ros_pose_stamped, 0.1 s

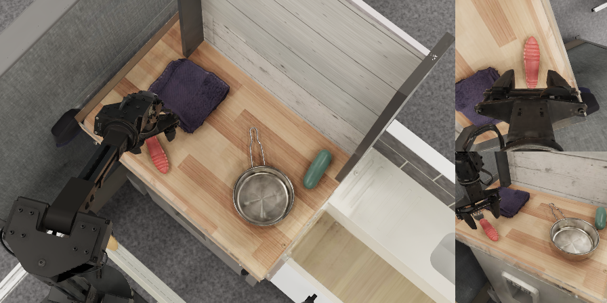R 235 117 34, 1 1 -100, -91 42 0, 44. Camera 100 -168 1037, 19 17 -97, 66 -75 0
pose: {position: {x: 0.2351, y: 0.1171, z: 0.0343}, orientation: {x: -0.540, y: 0.841, z: 0.002, w: 0.006}}
gripper: {position: 0.0442}

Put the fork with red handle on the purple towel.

pose: {position: {x: 0.2335, y: 0.1153, z: 0.0158}, orientation: {x: -0.533, y: 0.846, z: 0.004, w: -0.003}}
gripper: {position: 0.0441}
